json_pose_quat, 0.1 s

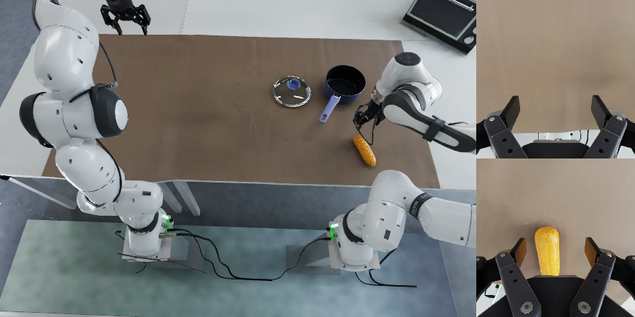R 375 -454 89, -6 -2 -100, 30 -95 1, 78. L 562 437 343, -3 -3 -100, 0 -100 3, 88. Camera -245 23 1077, 42 3 -91, 5 -100 -1
{"right": {"position": [0.375, -0.454, 0.089], "rotation": [0.008, 0.988, 0.154, -0.030], "gripper": 0.078}, "left": {"position": [0.562, 0.437, 0.343], "rotation": [0.013, 1.000, 0.000, -0.014], "gripper": 0.088}}

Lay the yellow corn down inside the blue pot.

{"right": {"position": [0.329, -0.460, 0.085], "rotation": [-0.002, 0.985, 0.175, 0.002], "gripper": 0.079}}
